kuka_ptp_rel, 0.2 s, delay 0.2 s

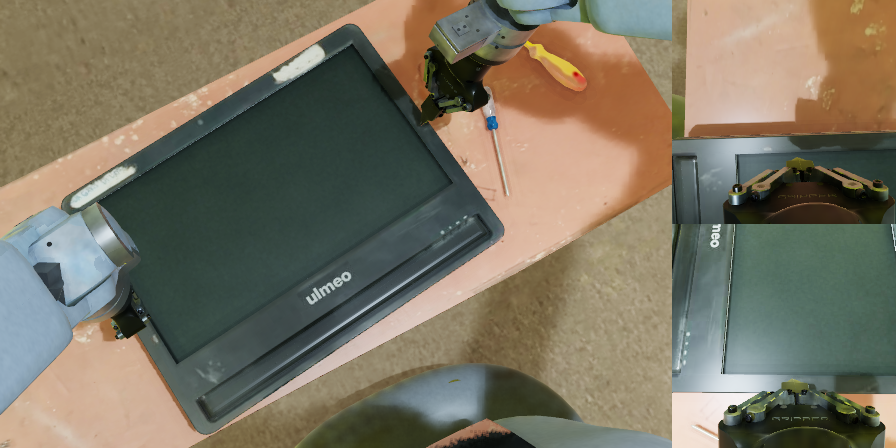R joints -129 -47 66 90 50 -6 -44, 459 -192 78, -5 34 -94, 99 14 0, 0. L joints -72 -65 137 -111 101 -23 -22, 391 231 97, 1 0 -100, 99 14 1, 0. Camera 175 70 1095, 20 -10 -97, -43 -90 0

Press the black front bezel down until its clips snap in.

L: PTP_REL {A1 1.78, A2 -0.13, A3 -0.26, A4 0.54, A5 -0.06, A6 0.18, A7 1.12}
